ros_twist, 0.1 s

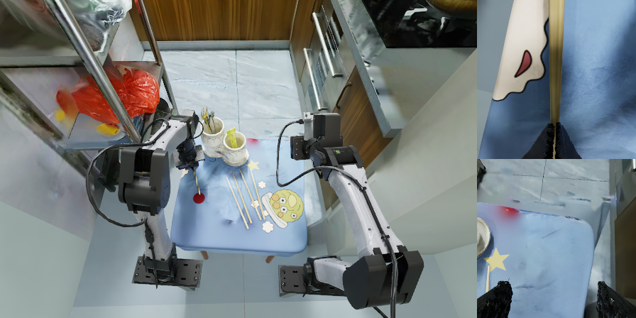R 367 -171 223, 68 11 -72, 16 -99 0, 59. L 349 193 50, -4 -6 -100, 34 -94 4, 4. Camera -102 19 869, 52 1 -85, 5 -100 2

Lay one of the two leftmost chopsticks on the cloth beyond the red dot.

right_twist: {linear: {x: 0.000, y: 0.000, z: 0.000}, angular: {x: 0.00, y: 0.00, z: 0.00}}
right_gripper: {position: 0.060}
left_twist: {linear: {x: -0.003, y: 0.001, z: -0.024}, angular: {x: 0.00, y: 0.03, z: 0.00}}
left_gripper: {position: 0.000}
